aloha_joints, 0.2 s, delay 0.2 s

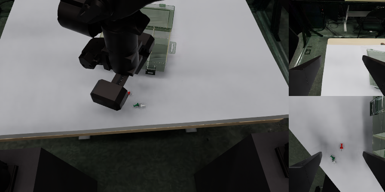R joints 61 120 94 -64 0 -2, 192 37 44, 0 -1 -100, 90 -44 0, 86. L joints 1 70 75 -43 0 1, 357 315 289, 78 1 -62, 1 -100 0, 86. Camera -67 17 454, 49 -3 -87, -7 -100 0
[0.017, 1.224, 1.306, -0.754, 0.008, 0.009, 1.00, 1.066, 2.102, 1.644, -1.119, 0.005, -0.043, 1.00]

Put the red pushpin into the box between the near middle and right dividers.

[0.017, 1.224, 1.306, -0.754, 0.008, 0.009, 1.00, 1.068, 2.123, 1.664, -1.122, 0.005, -0.037, 0.99]
